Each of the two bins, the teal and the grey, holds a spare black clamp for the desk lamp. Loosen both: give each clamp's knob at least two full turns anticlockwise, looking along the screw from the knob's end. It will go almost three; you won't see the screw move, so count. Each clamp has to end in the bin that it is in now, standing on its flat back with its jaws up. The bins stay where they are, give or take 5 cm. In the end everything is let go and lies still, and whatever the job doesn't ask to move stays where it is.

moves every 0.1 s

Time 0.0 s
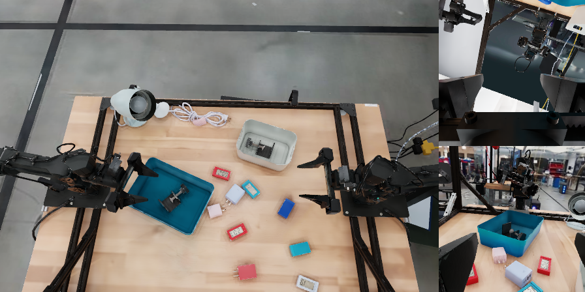C565 R556707324400499497498491600080 L455709318598503478520528594080

R491497500499500498500 L497504500504500503486
R482494500497500496500 L494508500509500506486
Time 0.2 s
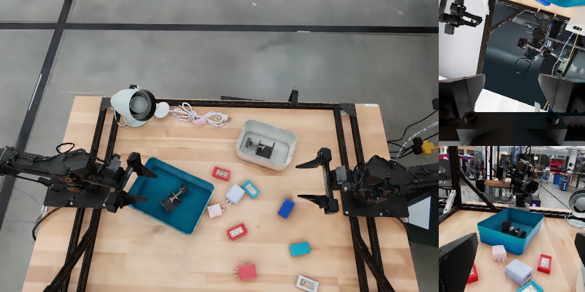C565 R553707324400502497497491600080 L454710317597506478520525595071

R469487500493501491500 L492513500518502512479
R460485500490502486500 L490516501524504515486
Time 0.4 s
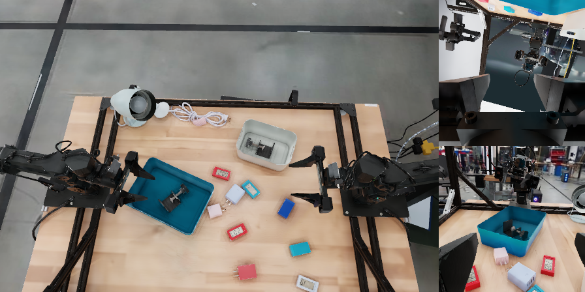C565 R547704324400509498498497600080 L452713318596518478519514597058

R454483501487503482494 L489518501529507519479
R452484501485504479494 L489518501532509521486
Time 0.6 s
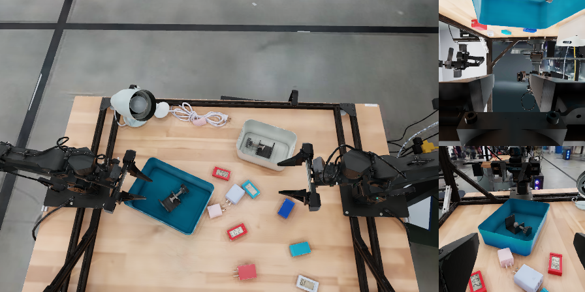C565 R537701324403523499500506600076 L449718318591535478524497597045

R452486500484506476494 L488518501533513522478
R453484500484507476500 L488518501532516522485
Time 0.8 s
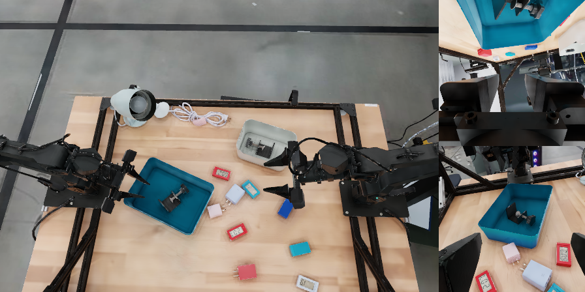C565 R528699324408540500507517598073 L447722318582553481535479591032

R453484500485508477500 L488517501527516520489
R453484501486509478500 L488515500523516518500
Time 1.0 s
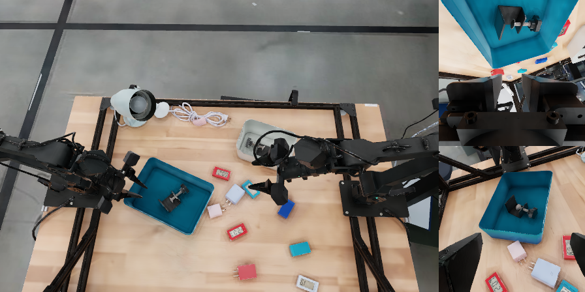C565 R518696324416554500516525596072 L444725319572567482549469581026

R455484500489509481500 L491512501515511513500
R459485501491508484500 L493510501510508508500
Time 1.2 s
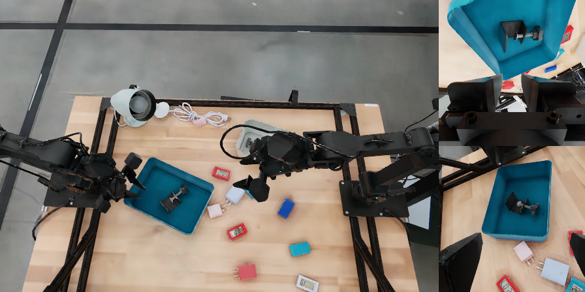C565 R509693324424565501526529592072 L441728319565575484557466574025

R469490500494505489500 L497505501504504503500
R478493501497504494500 L499502500
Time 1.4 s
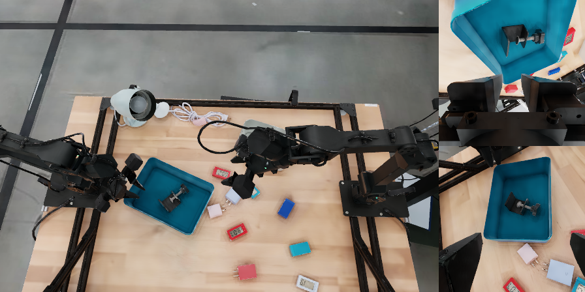C565 R504691325428569501531530590072 L441729319563576485560465572025

R490498500499502497500
R497500500
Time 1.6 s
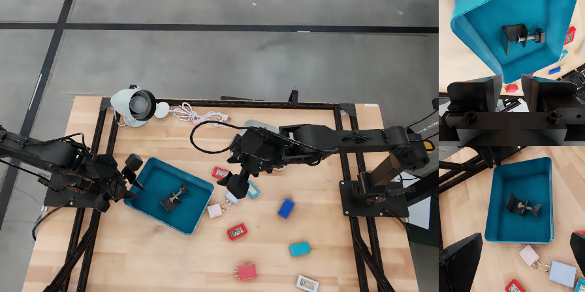C565 R502690324429571501532530590072 L441729319563576484560465572025

hold
hold
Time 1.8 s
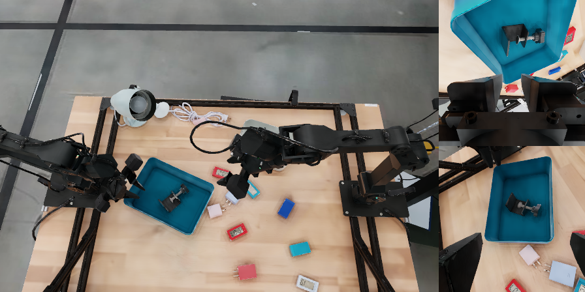C565 R502690324430571501532530590072 L441729319563576485560465572025

L507502499501500503500
L515504497501500505500
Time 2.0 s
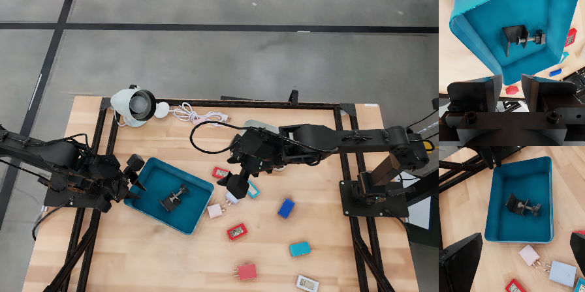C565 R501690324430571501532530590072 L441729319562577485560466572025

L521506496503500513500
L523510495505500521500
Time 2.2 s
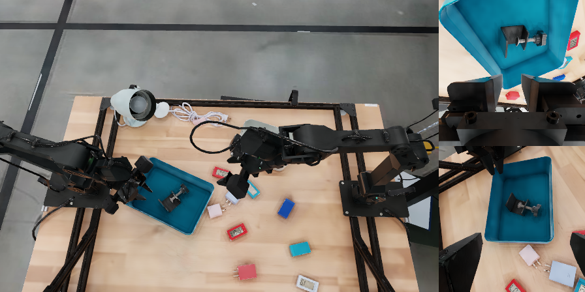C565 R501690324430571501532530590072 L447732318552585488564471571025

L523514495508501528500
L521518495509501532500
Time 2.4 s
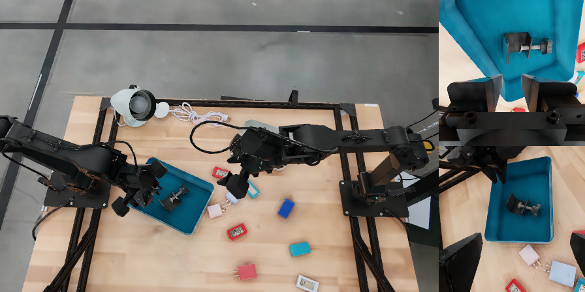C565 R501690324430571501532530590072 L450735317532594492569482570025

L515523497508502530500
L510528498507502528500
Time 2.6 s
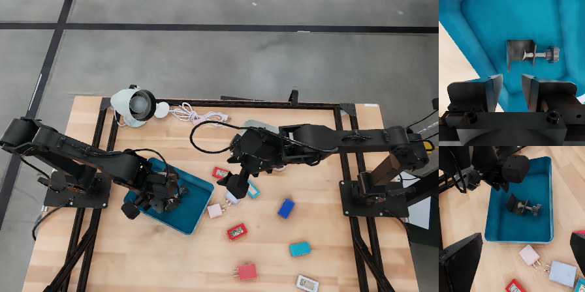C565 R501690324430571501532530590072 L452740317512599498573493568025

L505532499504501518500
L502532499502500508500
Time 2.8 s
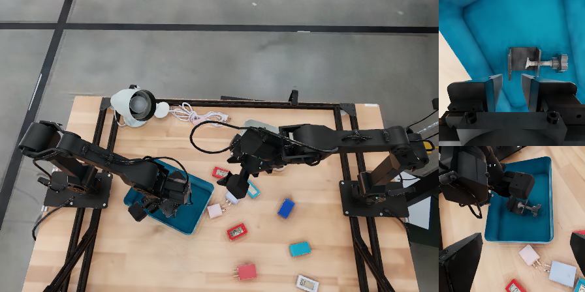C565 R501690324430571501532530590072 L453746317501600501574499567025

L501526500
L501520500
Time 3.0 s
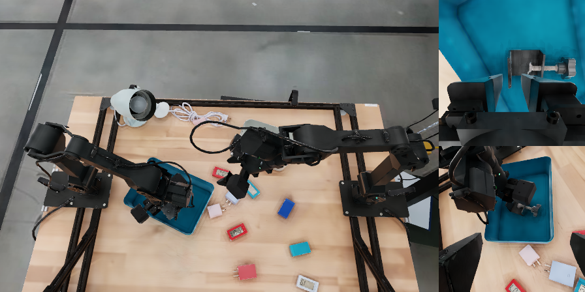C565 R501690324430571502532530590072 L453750317499600501574500567025

L501512500
L500508500
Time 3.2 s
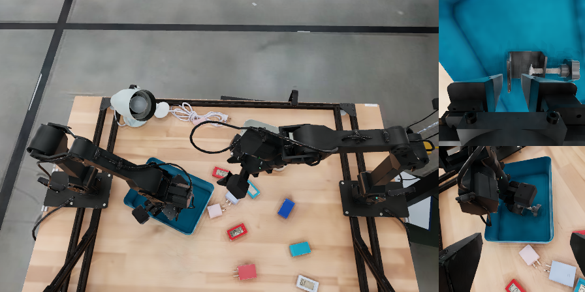C565 R502690324430571502532530590072 L453753317500600501574500567025

L500504500500500500475
L501503499500500500475
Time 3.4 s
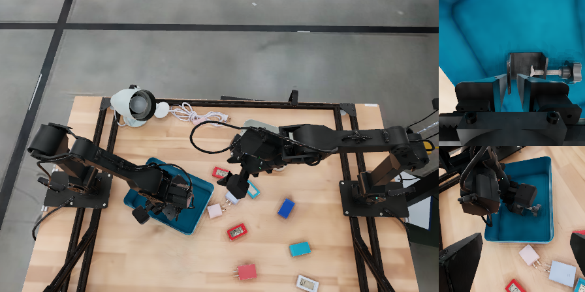C565 R502690324430571502532530590072 L453754317499600501574500567009

L501501499500500500487
hold
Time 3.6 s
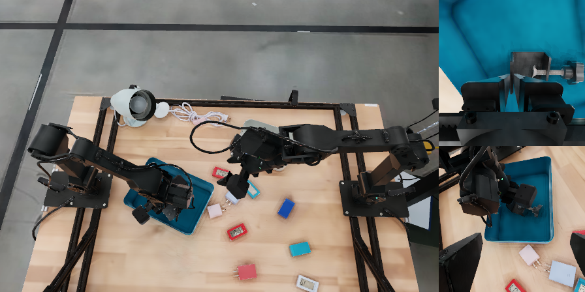C565 R502690324430571502532530590072 L453754317500600501574500567004

hold
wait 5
R498502500495505500500 L500489501
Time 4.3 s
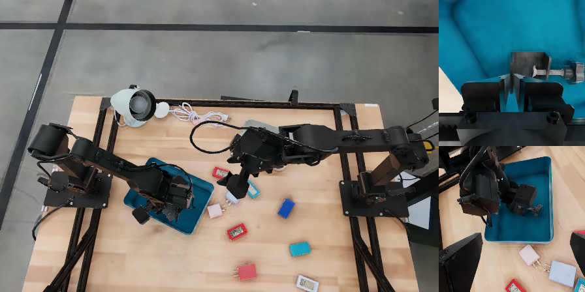C565 R501690324430571502533531589072 L453754317500600501574500567004

R495504500489510501500 L500478501
R494505500479519501500 L501458500500501498496
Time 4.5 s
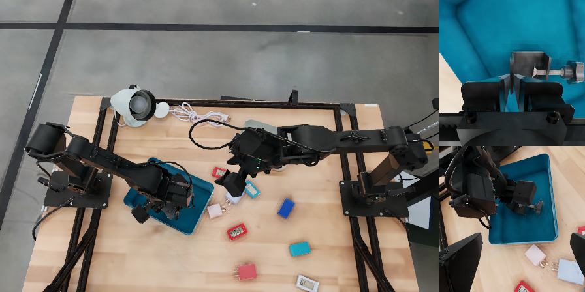C565 R500691325429571502541539582072 L453748317500600501574500567004

R494506500471526501500 L500444500
R494505500466532501500 L506447503511511490496
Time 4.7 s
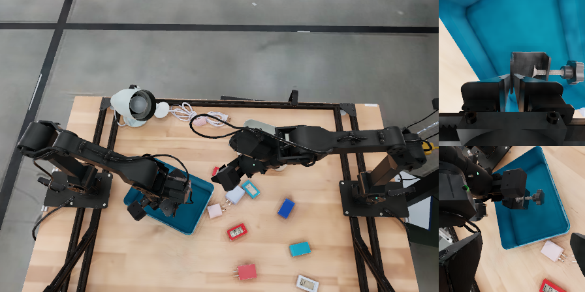C565 R499692325429571502556555562072 L453738317502600503576497565004

R495505500465534501500 L512458506521522483496
R496504500465534501500 L517469509529526480496
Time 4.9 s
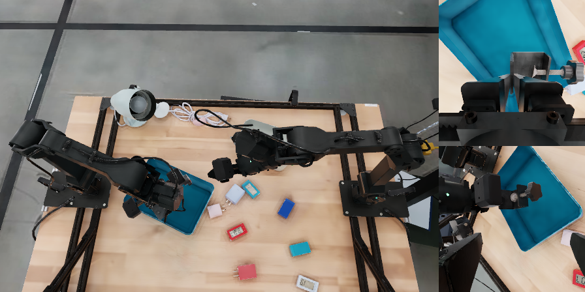C565 R498693325429571503568566532072 L456730319516597518584477549004

R496504500465533501500 L520475511531525481496
R496505500467531501500 L522480511533521482496
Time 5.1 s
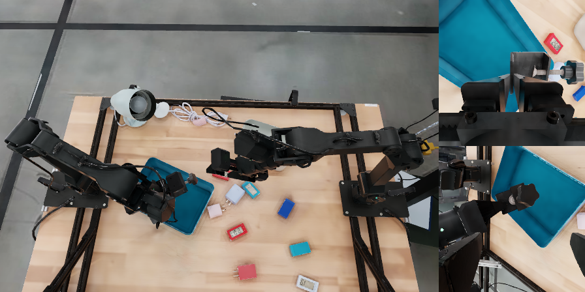C565 R497694326430571503571570500072 L461726322532588534587458527004

R496505500468530501500 L523482512533517482496
R496503500469529501500 L524485512529510482496
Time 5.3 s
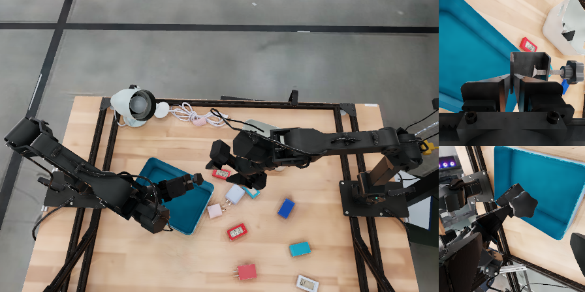C565 R497695326430571504567568470072 L466723325547574547582444506004

R496504500470528501500 L525487513524504483496
R496504500471527501500 L522490511513499486496
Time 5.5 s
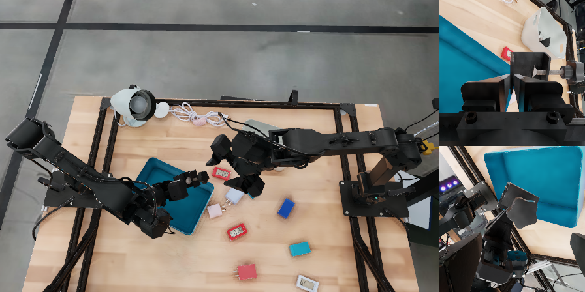C565 R496696326430571504558560444072 L471721328556561556576435496004

R497503500472526501500 L519493509504497490496
R497504500473525500500 L511496504500498495496
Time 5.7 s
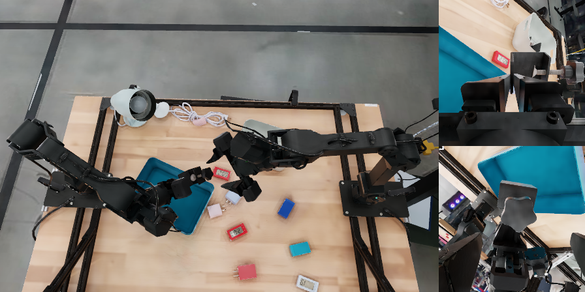C565 R496696327430572504545548425072 L474720329558557558572431496004

R496504500474525500500 L504498501
R495504499475524501500
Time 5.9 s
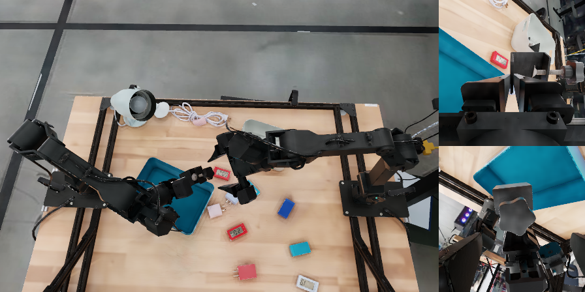C565 R495697327431572504530533411072 L475720329558557558572430496004

R495504499477522501500
R492508500481518501500
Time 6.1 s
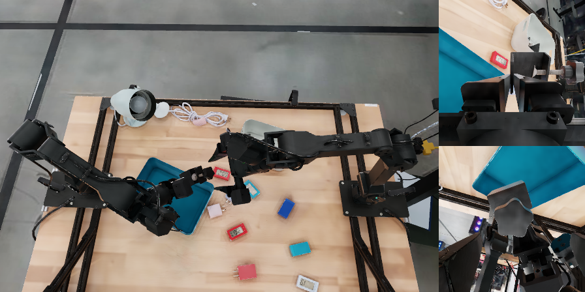C565 R494698327431572503515519403072 L475720329558557558572430496004

R489511501486514501500
R487513501493507500500
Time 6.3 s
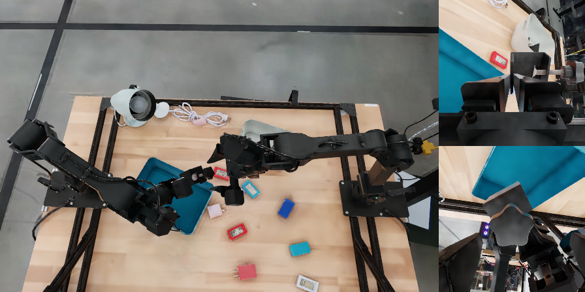C565 R492701327431572504507512401072 L475719329558557558571430496004

R487514500497502500500
R489509500
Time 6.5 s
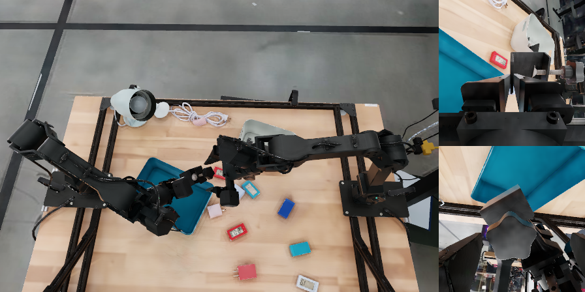C565 R490703327431572504506511401072 L475719329558557558571430496004

R492507500
R496503499
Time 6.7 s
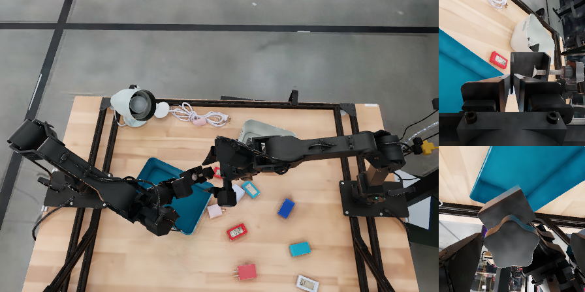C565 R488705327431572504506510401072 L475719329558556558571430496004

hold
hold
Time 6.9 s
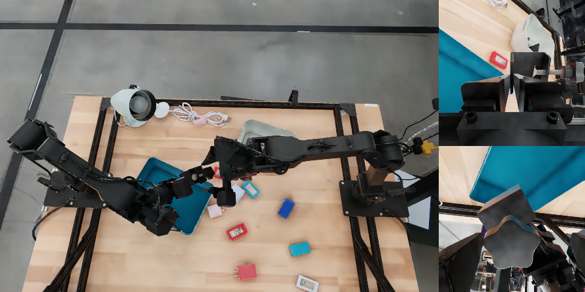C565 R488705327431572504506510401072 L475719329558556558571430496004

hold
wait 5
R503500507499502501460
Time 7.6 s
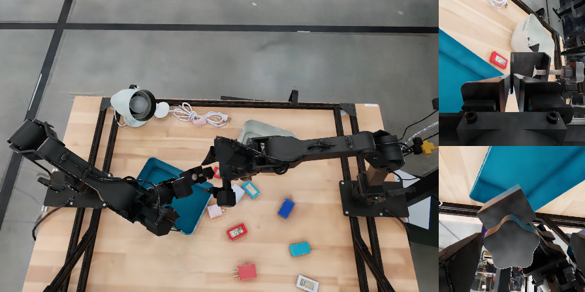C565 R488705327431572504506510401066 L475719329558556558571430496004

R505502513497504502460 L500500500500500499496
R504502510497504502462
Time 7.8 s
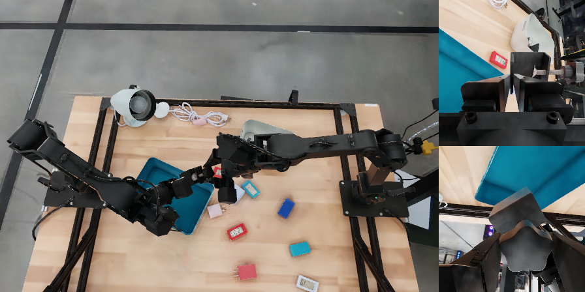C565 R489705329430571504503509400040 L475719329559556558571430496004

R501500502499501501482
R500500499513488499487 L500499500498501500496
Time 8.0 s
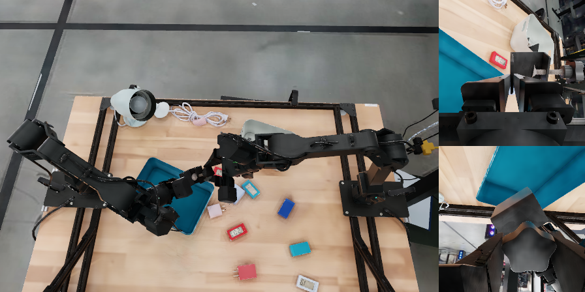C565 R489705330429571504504510401036 L475719329559556558571430496004

R501500499527476499487 L499500500497502500496
R501500499544460498487 L499500500495504500496
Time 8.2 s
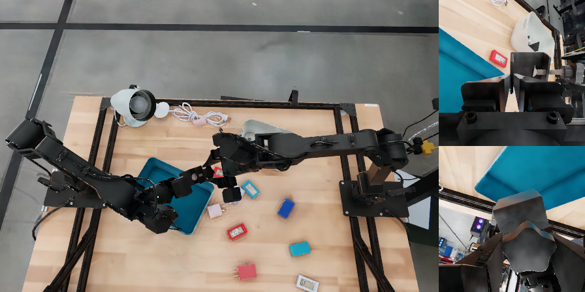C565 R489705330429570505518524405036 L475719329559557556571430497004

R501501500555450497490 L500500500494506500496
R501499500561445497490 L500499500494506500496
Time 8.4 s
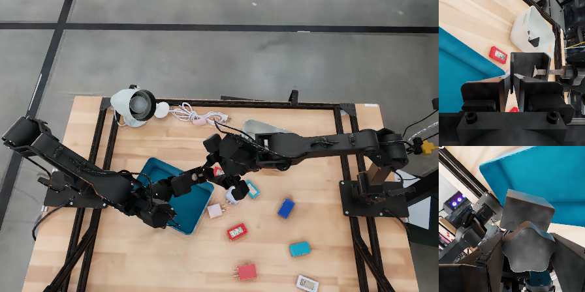C565 R489704330428570505548554431036 L475719329562560552571430497004

R501501500561445497490 L499500500494506500496
R501500500560445497490 L499500500494506500496
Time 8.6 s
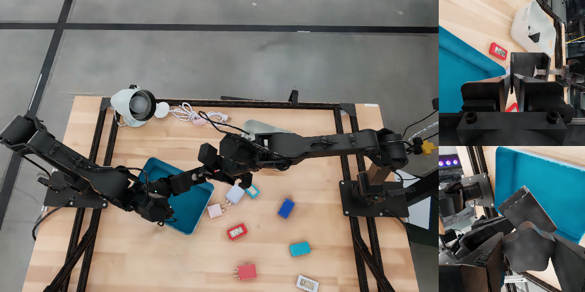C565 R488704329428569504567571481036 L475719329563562547571430497004

R501500500560445497490 L499500500494506500496
R501500500560445497490 L499500500494506500496
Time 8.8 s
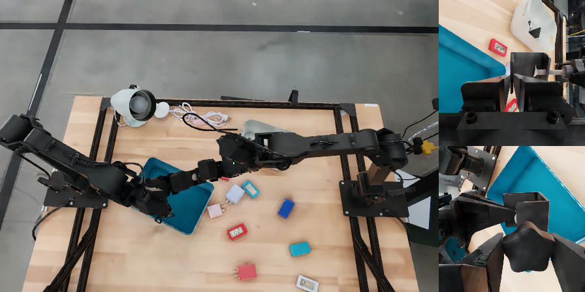C565 R488704328427569503561562550036 L475719329565564540571429497004

R501501499560445497490 L499499500493506500496
R501500500560445498490 L499499500493506500496
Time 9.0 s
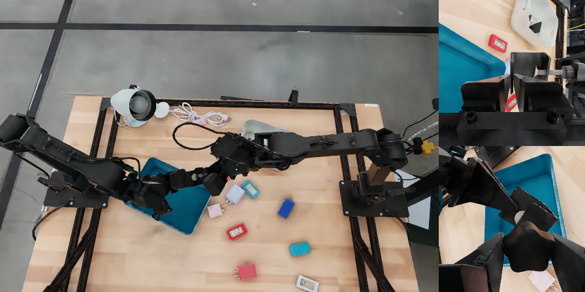C565 R489704328428569502532532589036 L475719329567566534571430497004

R501501500561445497490 L499500500494506500496
R502501501561445497490 L500499500494506500496
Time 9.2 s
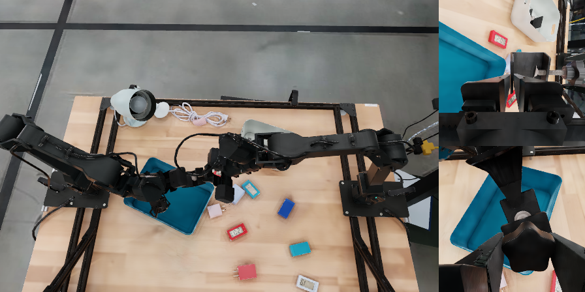C565 R489704328428569501504503600036 L475719329568567530571430498004

R501500500560445497490 L500499500494506500496
R501501500561445497490 L500499500494506500496
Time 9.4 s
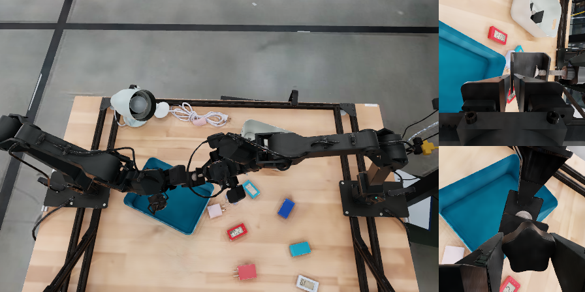C565 R489704328429570500456455578036 L475719329569569523571430498004

R501501500561445498490 L499500500494506500496
R502501500560446498490 L499500499493507500496
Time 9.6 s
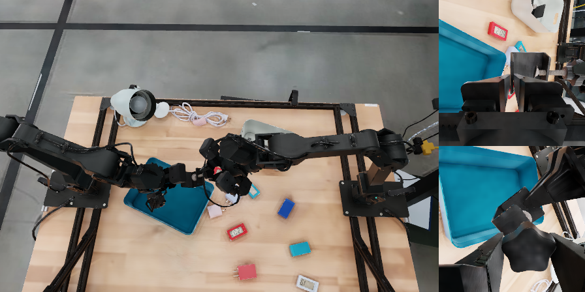C565 R490705328429570501433432531036 L474719329569570518571430498005

R502502500560446497490 L500499499493507500496
R502501500561445497490 L500498500494506500496
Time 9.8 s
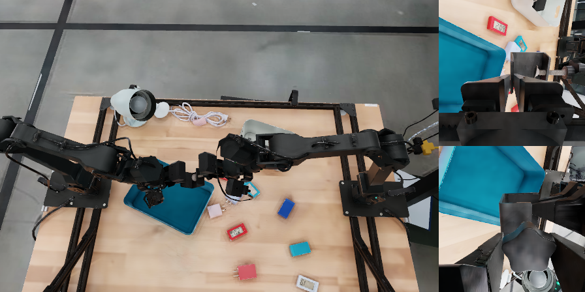C565 R490705328429571502431432475036 L475719328570571511571430498005

R501500501561445497490 L499499500494506500496
R501501500557449497490 L499500500494506500496
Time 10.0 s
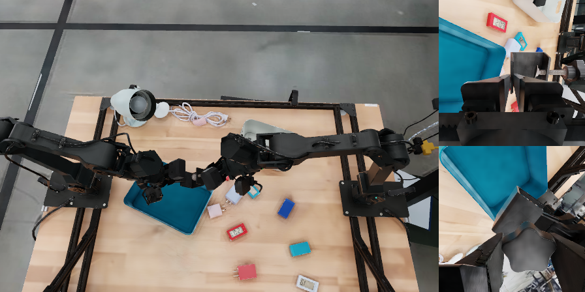C565 R490704329429571502444446437036 L474719329570571508571430498005

R501501499553452497490 L499499500494506500496
R502501500539465498490 L500499500496504500496
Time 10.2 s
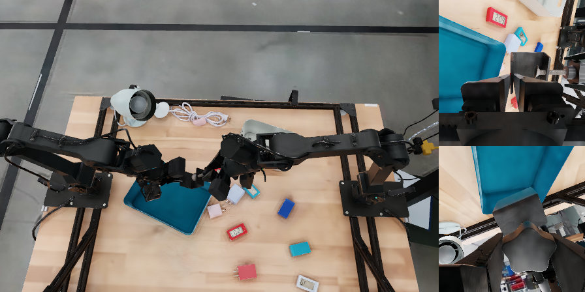C565 R490704329429570503478482404036 L474719328570571500571430498005

R502502500527476498490 L500500499497503500496
R501502500513488499524
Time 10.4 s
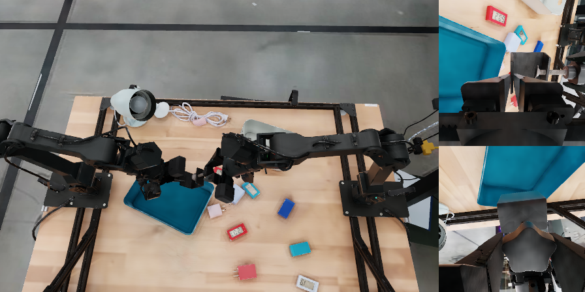C565 R490704330429570504492497400038 L474719328570571499571430499004

R501502500506494499524
R502502500487512500518
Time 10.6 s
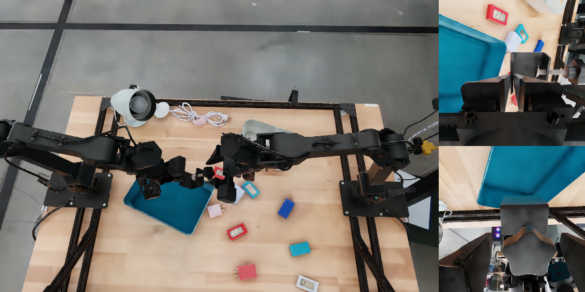C565 R490704330430571504492498400057 L474719328570572498572430499004

R500500500472526501500
R500501500451545502500
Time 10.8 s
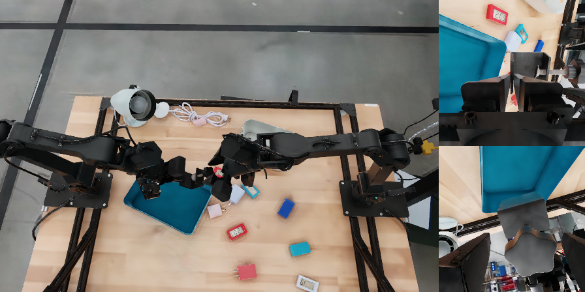C565 R490705330430571504469474408059 L474719328570571498571430499004

R500500500439555502500
R501500500433561503500
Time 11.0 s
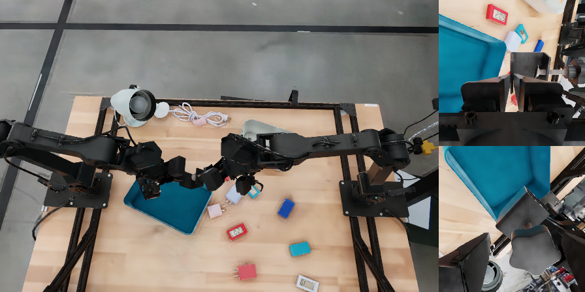C565 R491705329430571503438442447059 L474719328570571498571430499004

R500500500434560503500
R500501500433560503500
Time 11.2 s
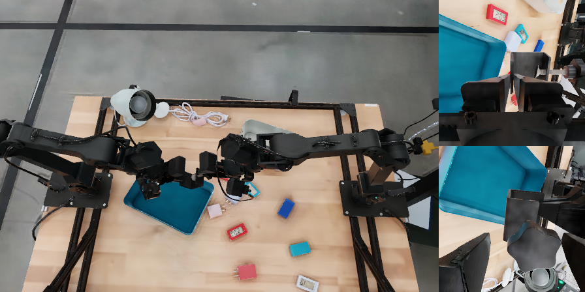C565 R491705329430571502429430491059 L474719328570571498571430499004

R500500499433561503500
R500500500433561502500
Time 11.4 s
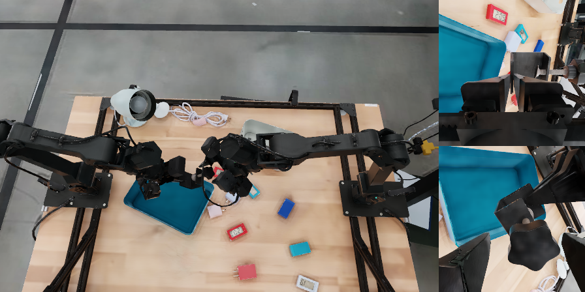C565 R490705328429570501440439551059 L474719328570571498571430499004

R500500500433561502500
R500501500433561503500
